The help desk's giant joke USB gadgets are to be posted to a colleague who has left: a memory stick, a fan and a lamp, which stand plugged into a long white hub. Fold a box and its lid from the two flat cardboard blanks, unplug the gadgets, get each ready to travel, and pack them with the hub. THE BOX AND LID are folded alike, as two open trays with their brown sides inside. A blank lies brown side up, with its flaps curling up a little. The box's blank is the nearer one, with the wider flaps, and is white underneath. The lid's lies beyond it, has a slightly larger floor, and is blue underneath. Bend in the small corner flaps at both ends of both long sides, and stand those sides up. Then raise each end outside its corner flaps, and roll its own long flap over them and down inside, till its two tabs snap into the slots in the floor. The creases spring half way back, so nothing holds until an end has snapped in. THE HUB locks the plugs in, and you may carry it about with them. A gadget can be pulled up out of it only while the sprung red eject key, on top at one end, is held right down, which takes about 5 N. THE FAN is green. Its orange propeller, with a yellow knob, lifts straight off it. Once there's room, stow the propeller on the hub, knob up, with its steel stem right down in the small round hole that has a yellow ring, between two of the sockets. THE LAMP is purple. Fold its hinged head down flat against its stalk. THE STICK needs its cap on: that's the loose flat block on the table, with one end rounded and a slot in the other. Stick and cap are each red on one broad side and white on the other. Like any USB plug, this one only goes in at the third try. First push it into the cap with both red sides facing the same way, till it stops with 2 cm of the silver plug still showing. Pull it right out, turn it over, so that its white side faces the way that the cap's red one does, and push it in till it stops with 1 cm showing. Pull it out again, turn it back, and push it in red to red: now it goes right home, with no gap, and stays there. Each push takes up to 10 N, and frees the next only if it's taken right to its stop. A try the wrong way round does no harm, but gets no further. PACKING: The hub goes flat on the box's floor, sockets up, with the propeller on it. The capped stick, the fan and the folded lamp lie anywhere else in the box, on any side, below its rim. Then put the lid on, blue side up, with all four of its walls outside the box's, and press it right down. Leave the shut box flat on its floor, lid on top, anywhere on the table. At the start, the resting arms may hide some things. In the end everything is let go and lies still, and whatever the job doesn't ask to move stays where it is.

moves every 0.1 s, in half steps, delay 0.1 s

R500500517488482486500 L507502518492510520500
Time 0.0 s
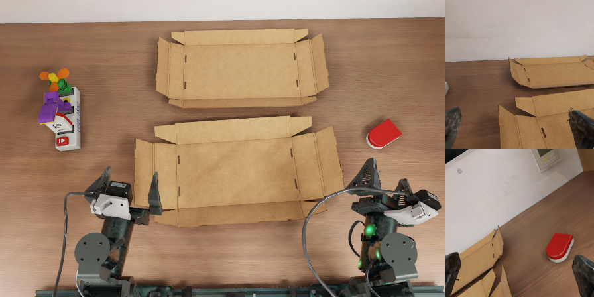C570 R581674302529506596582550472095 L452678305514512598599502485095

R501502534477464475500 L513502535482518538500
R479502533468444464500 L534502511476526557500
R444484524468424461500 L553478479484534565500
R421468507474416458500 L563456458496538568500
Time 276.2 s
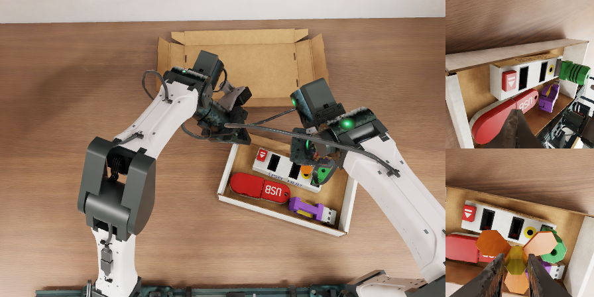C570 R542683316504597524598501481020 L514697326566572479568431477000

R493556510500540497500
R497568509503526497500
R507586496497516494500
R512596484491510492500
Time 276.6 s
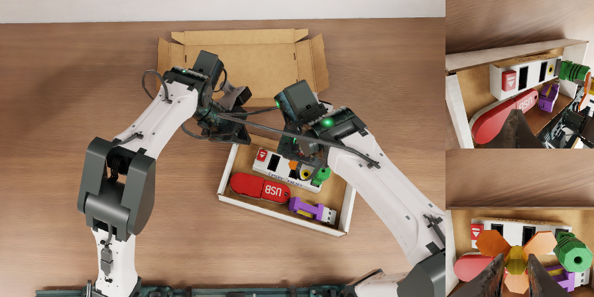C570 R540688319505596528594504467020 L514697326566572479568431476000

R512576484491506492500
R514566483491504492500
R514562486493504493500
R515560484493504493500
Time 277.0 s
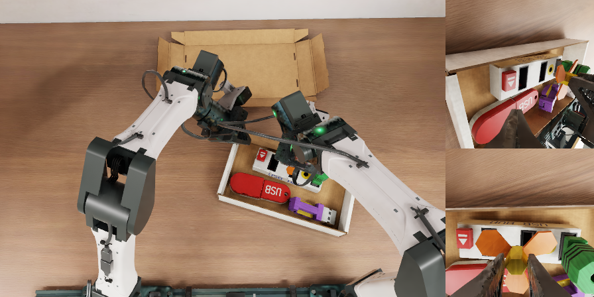C570 R540696318506596527594504466020 L514697326566572479568431476000

R517558483491504492500
R515552484491504492500
R514552486493504493500
R514546486493504493500
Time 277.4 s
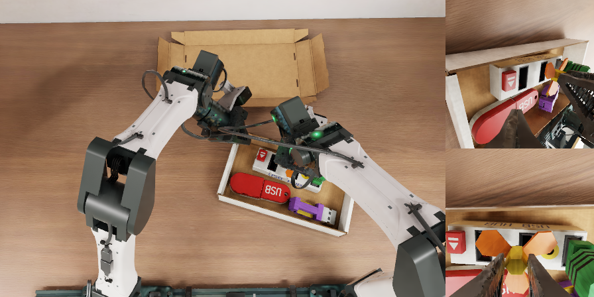C570 R540700318506596526594504466020 L514697326566572479568431476000

R515544484493504493500
R514546486493504493500
R512550484493504493500
R514548483491504492500
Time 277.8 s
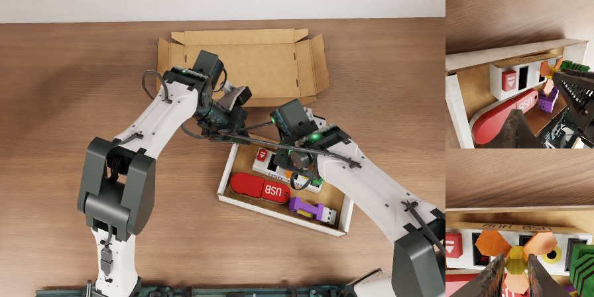C570 R540703318506596527594504466020 L514697326566572479568431476000

R514540483491504492500
R515540481491504492500
R515540481491504492500
R515540481491504492500
R515540481491504492500
R517540483491504492500
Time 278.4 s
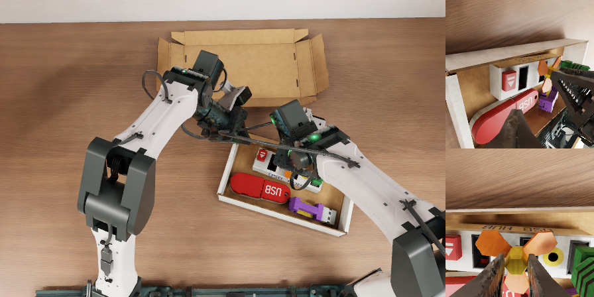C570 R540703319506596528594504466020 L514697326566572479568431476000

R517540480490504493500
R515540479490504493500
R515540479489502492500
R512526481489502492500
R510512484490502493500
R508498489490502493500
R504484496491504494500
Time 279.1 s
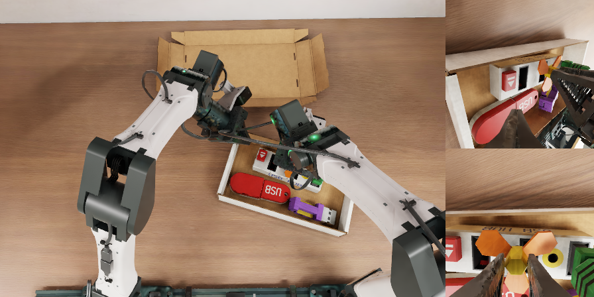C570 R541703318507596526594503465020 L514697326566572479568431476000

R504484501
R503484506
R508492494
R510492490
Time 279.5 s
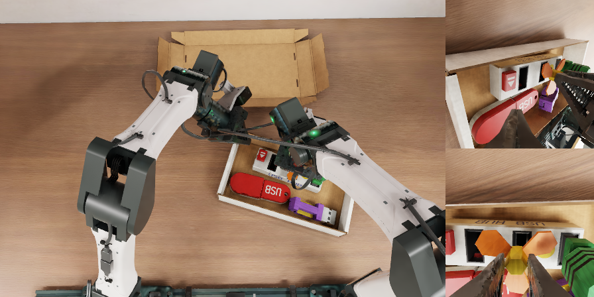C570 R541702316509597523594500465020 L514697326566572479568431476000

R508492491
R508494491
R510500490
R510500490
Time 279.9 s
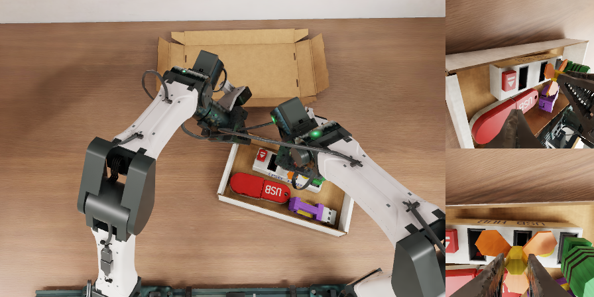C570 R541701317508597524594501465020 L514697326566572479568431476000

R510500490
R510500490
R510500490
R510500490
R507502493
R507502496
R506502497
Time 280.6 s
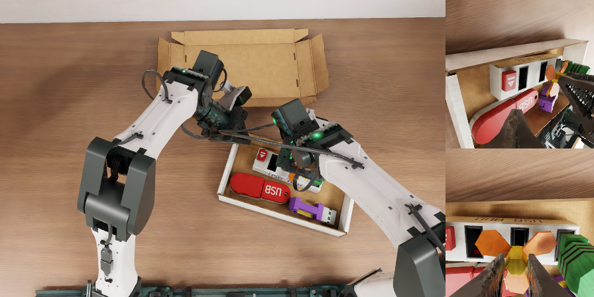C570 R542701316508597523594501465020 L514697326566572479568431476000

R504500499
R504500499
R504500499
hold
R503500500
R503502500
R503502500
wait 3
R501506501499500499500
R501510504497500497500
R501516504496500496500
R500520506493500496500
R497524506493500496500
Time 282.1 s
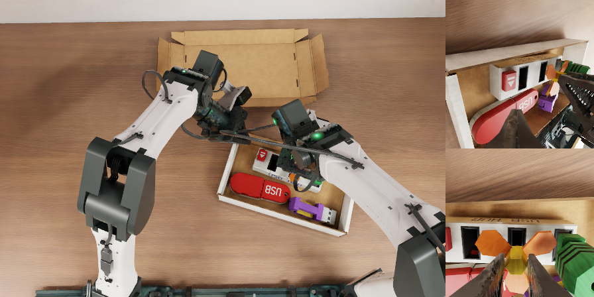C570 R543701315510597523593499464020 L514697326566572479568431476000

R497524509493500496500
R496514510
R495508511
R496512510500500500500
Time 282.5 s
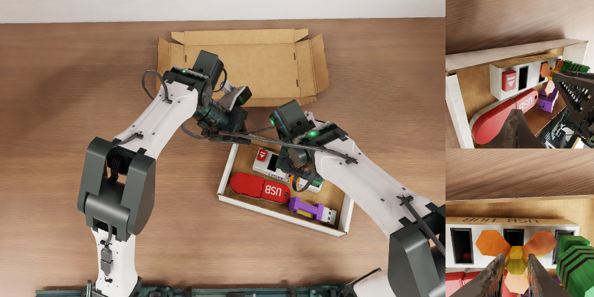C570 R543704315511597520593497464020 L514697326566572479568431476000

R496518510504500501500
R494518509
R499524501501500501500
R499522501504498501500
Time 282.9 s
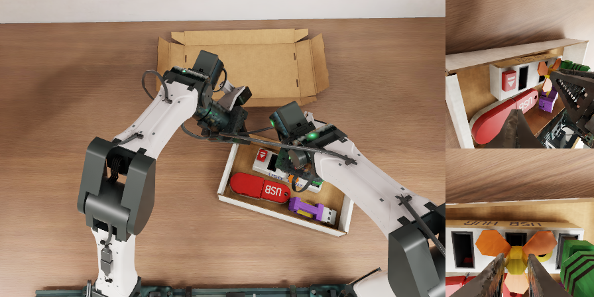C570 R543705316510597522593498464020 L514697326566572479568431476000

R499518501
R499510501
R499506501
R499506501
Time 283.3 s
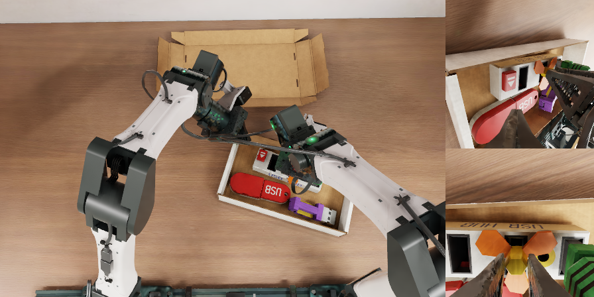C570 R543707316510597523593499464020 L514697326566572479568431476000

R499506501
R499506501
R499506501
R497506500
R497506500
R499506499
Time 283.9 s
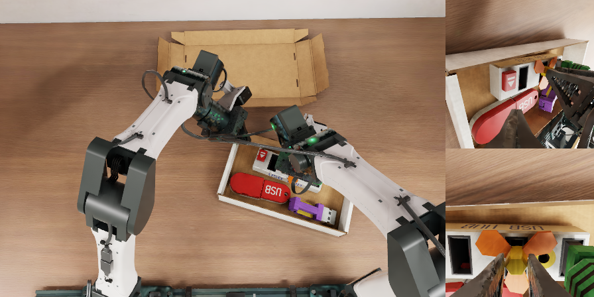C570 R543707316510597524593499464020 L514697326566572479568431476000

R499506499
R499506499
R499506499
R499506499
R499504499
R499502499
R500500500499500501514
R500498500499500501511
R500498500499500501505
R499496501
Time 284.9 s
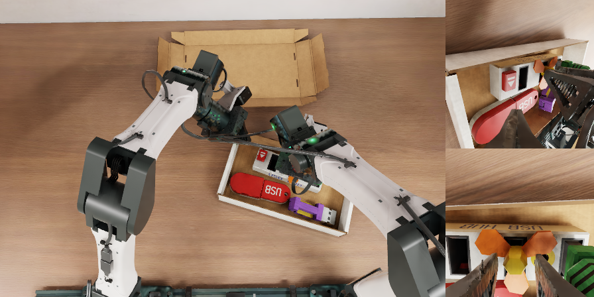C570 R543707316510597524593499464031 L514697326566572479568431476000

R497468503
R494438503
R492412511
R485396524510498507500
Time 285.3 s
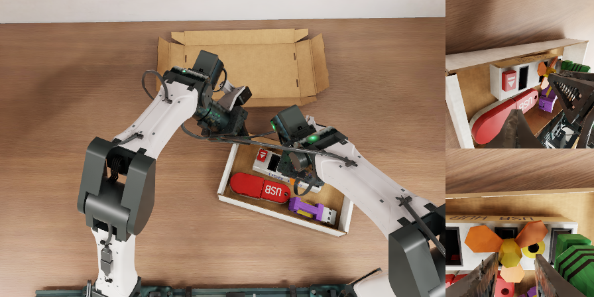C570 R544705313512597519593495464031 L514697326566572479568431476000

R495404520520480508500
R507418513526462508500
R524434498531442505500 L515514493500502500500
R534454485530428501500 L532528487500504500500
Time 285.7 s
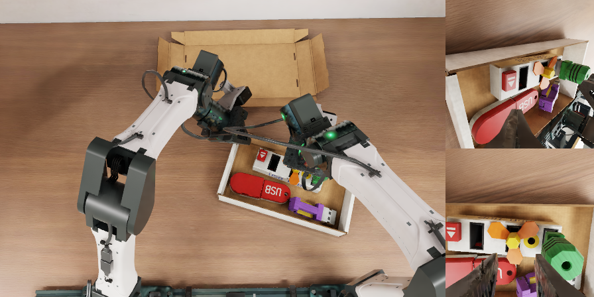C570 R546690316505594534597503475031 L514697327566572480568431475000

R535470478528416497500 L541542478496506501500
R529474478530410495500 L546550470494506503500
R521480478530406495500 L542560471493504504500
R514484477531404497500 L533570471489500506500
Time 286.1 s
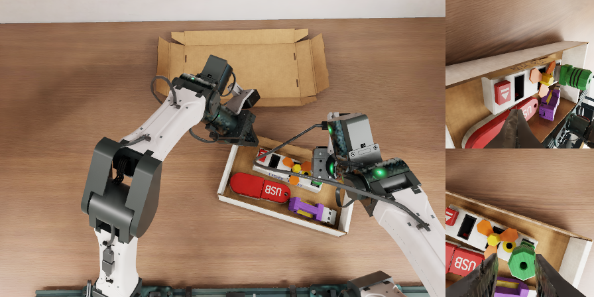C570 R554686313494588548600504505031 L519700326567571481566430471000

R505492480533404509507 L519560480487500507500
R497494480536402523507 L508550483486498509500
R487498482539402532511 L504548487489500509500
R474494483544398537508 L504550487490500507500
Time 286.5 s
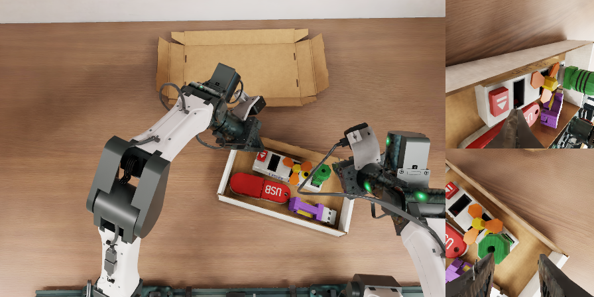C570 R564688309469579554590505544041 L522703324567571480566430472000

R469492486549398542511 L504558487492500506500
R471490486553400546507 L503564486490500507500
R479480493563406547511 L503556486489500509500
R495462514579412545508 L503544486490500507500
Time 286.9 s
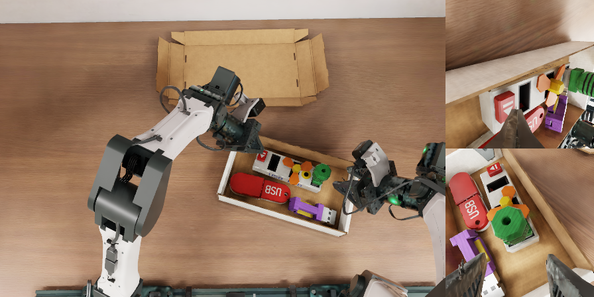C570 R563695302430562535560524576055 L522707324568571481566430472000

R502452530578438528500 L504538487490500507500
R506458537571462513500 L504536487492500506500
R506464537558482503500 L504534487492502506500
R503468528537492502500 L504534487492502506500
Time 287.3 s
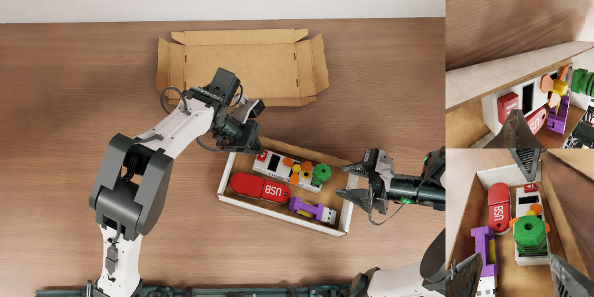C570 R563693303416546528537513592058 L522708324568571481566430472000

R503472525523498505500 L504534487492502506500
R505474524516502507500 L504534487492502506500
R505474521511502508500 L504534487492502506500
R505476521510504507500 L504534487492502506500
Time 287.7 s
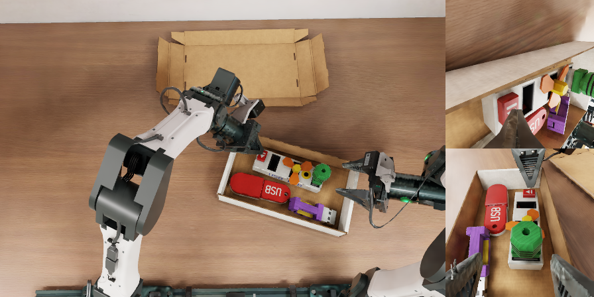C570 R563692303415544529534504594058 L522708324567571480566430472000

R505476521510504507500 L503528489493502507500
R505478521507504507500 L501516493496500504500
R505478521507504507500 L503516494497500506500
R505478521507504507500 L501518493497500506500
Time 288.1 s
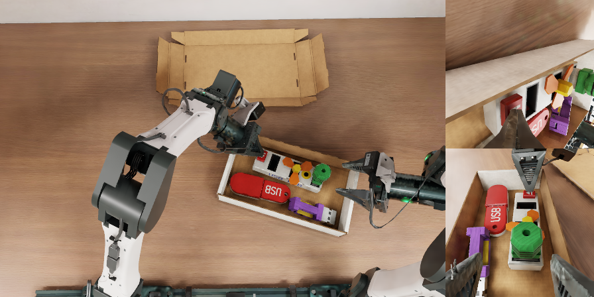C570 R563692303415544529534504594058 L523710324567571479566430473000

R505478521507504507500 L501518493497500506500
R505478521507504507500 L500518494497500506500
R503482517507504507500 L500518494497500506500
R502488510503502506500 L500518494497500506500
R500494506 L500518494497500506500
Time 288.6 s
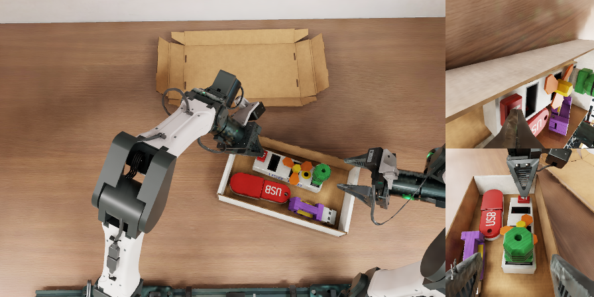C570 R563690305414541531535502594058 L523709324567571479566430474000

R501496504 L500518494497500506500
R500496503 L500516494497500506500
L499516496
L497514497
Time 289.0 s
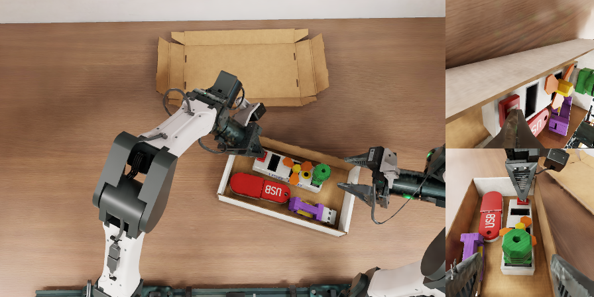C570 R563690306414541532535502594058 L523710323567571478566430474000

L497512497
L493526496497500509500
L489540492496500513500
L489538492496500513500
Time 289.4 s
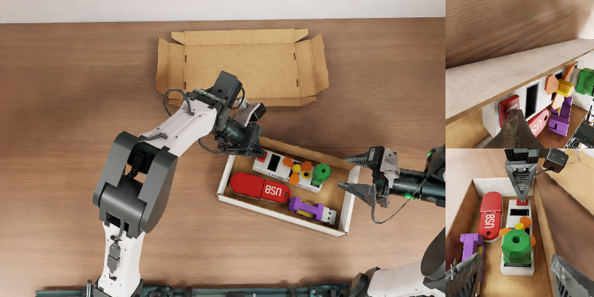C570 R563690306414541532535502594058 L523710323567571478566430474000

L486542489495500514500
L481550488493500519500
L480556486493500521500
L481556488495500520500
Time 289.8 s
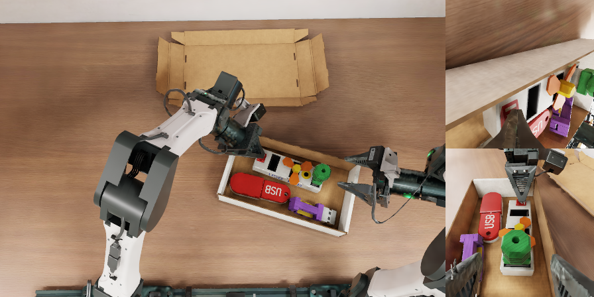C570 R563689306414540532535501594058 L523711323567571478566429475000

L477560486493498521500
L476566485493498524500
L473572482492498526500
L471578481491500527500
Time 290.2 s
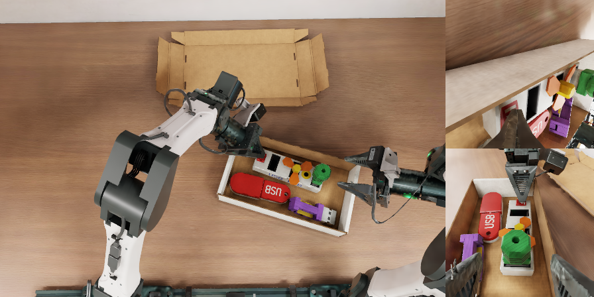C570 R563689306414540532535501594058 L523711323567571478566429475000

L470580479491500530500
L469580481492500528500
L467580479492500528500
L467580479492500528500
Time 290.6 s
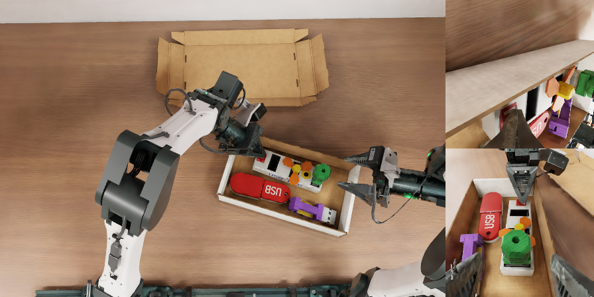C570 R563689306414540532535501594058 L524711323568570477566429475000

L467578479492500528500
L467580479492500528500
L467580479492500528500
L467580479492500528500
L467578479492500528500
R489514503 L467578479492500528500
R476528507 L467580479492500528500
R465538505 L467580479492500528500
R459536494489504506500 L467580479492500528500
R463528492486506509500 L467580479492500528500
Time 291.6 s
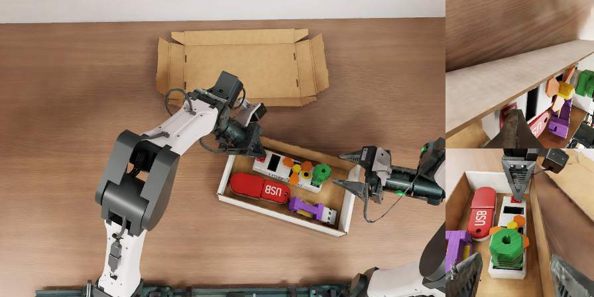C570 R561694309415541533534495594058 L524711323568570477566429475000

R474514489487506507500 L467578479492500528500
R477510489487506507500 L467578479492500528500
R480510492493504504500 L467580479492500528500
R477512492493502504500 L467580479492500528500
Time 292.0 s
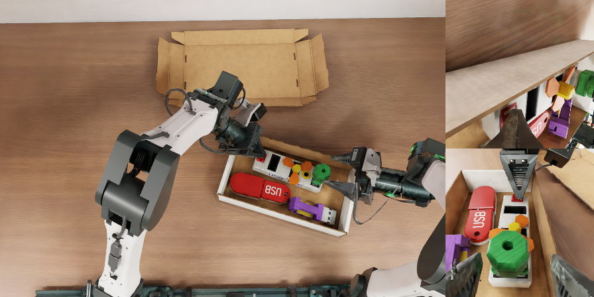C570 R558697309415541533536498593058 L524711323568570477566429475000

R479512490493502504500 L467578479492500528500
R479512490493502504500 L467580479492500528500
R479512490494502503500 L467578479492500528500
R483510489494502503500 L467578479492500528500
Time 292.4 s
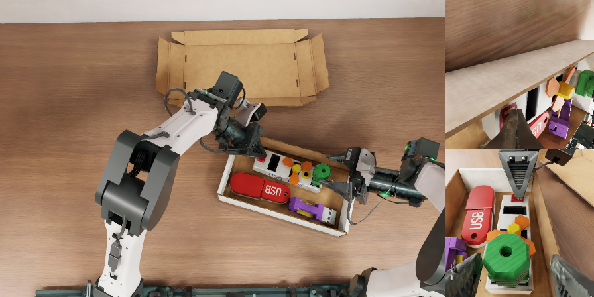C570 R556699310415541534536498593058 L524711323568570477566429475000

R487504487493502504500 L467578479492500528500
R490500487494502503500 L467580479492500528500
R491500489 L467578479492500528500
R491500489 L467580479492500528500
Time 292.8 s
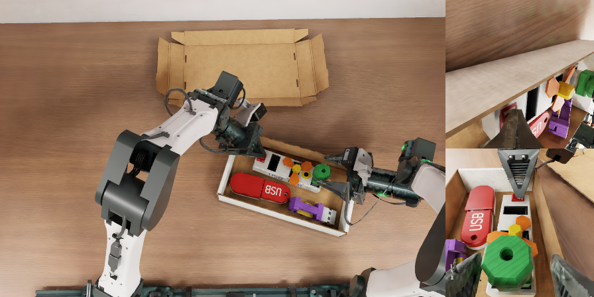C570 R555700310415541533537500593058 L524711323568570477566429475000

R491500489 L467580479492500528500
R491500489 L467578479492500528500
R491500489 L467578479492500528500
R491500489 L467578479492500528500
R491500489 L467578479492500528500
R491500489 L467580479492500528500
R491500489 L467578479492500528500
R494500492 L467580479492500528500
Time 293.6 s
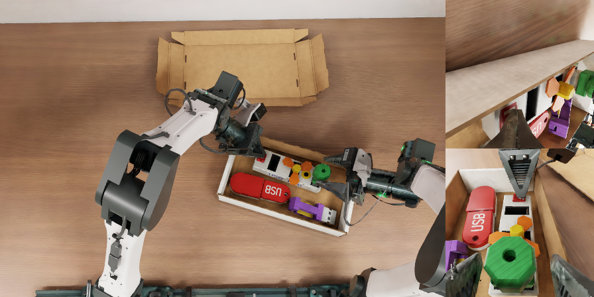C570 R555700309415541533537501593058 L524711323568570477566429475000

R497500494 L467580479492500528500
L467578479492500528500
L467578479492500528500
L467578479492500528500
R499500499500500500495 L467580479492500528500
R500500500500500500495 L467578479492500528500
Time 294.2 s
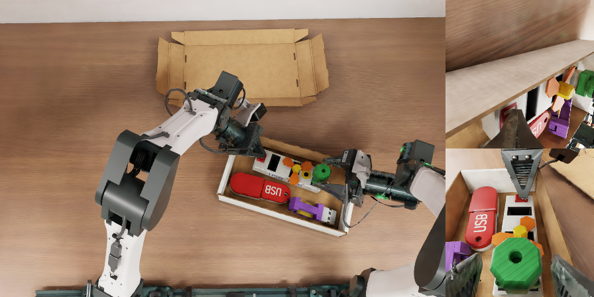C570 R554700309415541533537502593057 L524711323568570477566429475000

R500500500500500500495 L467580479492500528500
R500500500500500500495 L467580479492500528500
R500500500500500500495 L467578479492500528500
R500500500500500500495 L467580479492500528500
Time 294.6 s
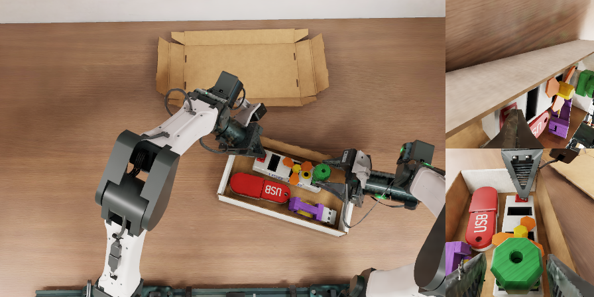C570 R554700309415541533537502593050 L524711323568570477566429475000

R500500500500500500495 L467578479492500528500
R500500500500500500495 L467578479492500528500
R500500500500500500495 L467578479492500528500
R500500500500500500495 L467580479492500528500
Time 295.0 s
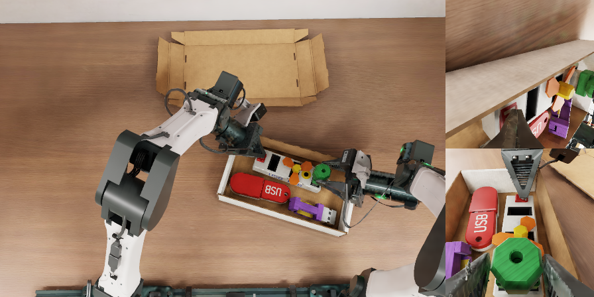C570 R554700309415541533537502593043 L524711323568570477566429475000

R500500500500500500495 L467578479492500528500
R500500500500500500495 L467578479492500528500
R500500500500500500495 L467578479492500528500
R500502500500500500495 L467580479492500528500
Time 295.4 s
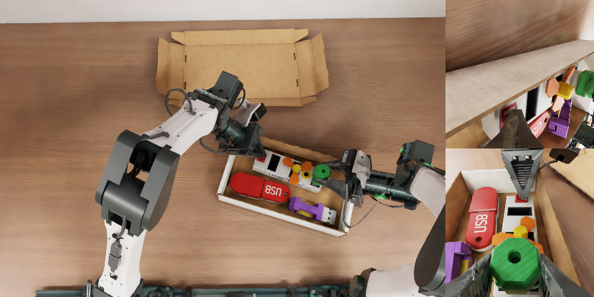C570 R554700309415540533537502593037 L524711323568570477566429475000

R500502500500500500495 L467578479492500528500
R500502500500500500495 L467578479492500528500
R500502500500500500508 L467578479492500528500
L467578479492500528500
